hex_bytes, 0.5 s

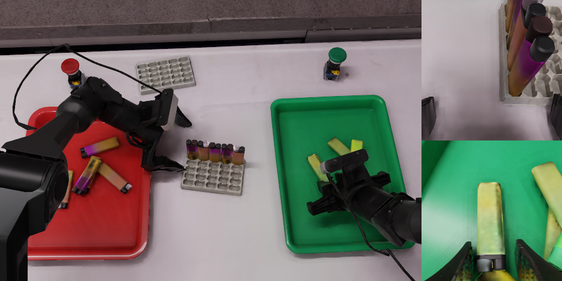R 232 851 317, -24 78 57, 92 1 38, 35. L -61 855 398, 70 71 -11, -11 -4 -99, 99. Camera 871, 0 90 43, 100 0 0

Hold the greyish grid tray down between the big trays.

8008008008068047FAA7D8588127A17E67F580C005
